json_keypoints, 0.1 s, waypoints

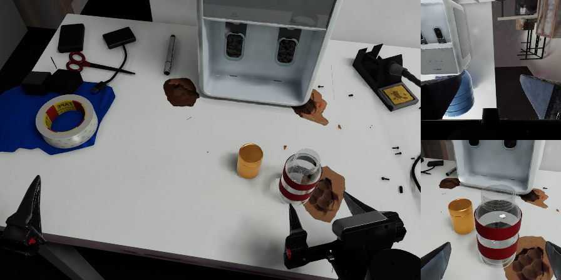R 331 -127 99, 88 38 -28, 40 -92 0, 88. L 244 303 200, 100 -3 0, 3 100 6, 88. Camera 70 -3 611, 56 11 -82, 19 -98 0
{"right": {"points": [225.2, -172.2, 132.5, 309.6, -77.0, 99.3, 352.4, -176.0, 99.1]}, "left": {"points": [123.9, 306.4, 200.7, 245.4, 356.7, 203.5, 242.3, 249.2, 197.0]}}

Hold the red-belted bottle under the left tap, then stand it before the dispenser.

{"right": {"points": [260.9, -157.2, 119.9, 344.9, -61.3, 87.2, 388.2, -160.0, 86.9]}}
